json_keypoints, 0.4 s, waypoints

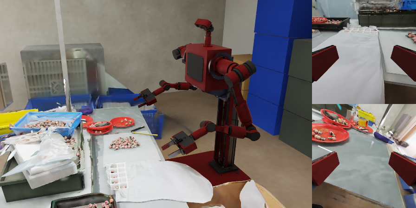R 391 -419 86, 93 1 -37, 13 -95 30, 92. L 467 432 95, 93 1 -37, 0 -100 -2, 92. Camera 989 1676 868, -32 -88 -34, -94 34 0
{"right": {"points": [279.3, -419.7, 131.2, 383.6, -366.1, 69.8, 397.7, -471.7, 103.1]}, "left": {"points": [355.1, 431.1, 139.0, 466.9, 376.5, 93.9, 466.4, 488.1, 95.7]}}

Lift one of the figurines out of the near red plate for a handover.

{"right": {"points": [309.1, -383.9, 154.0, 404.9, -342.9, 79.4, 417.1, -429.5, 102.1]}, "left": {"points": [354.2, 431.9, 137.1, 466.0, 377.3, 92.0, 465.5, 488.8, 93.8]}}
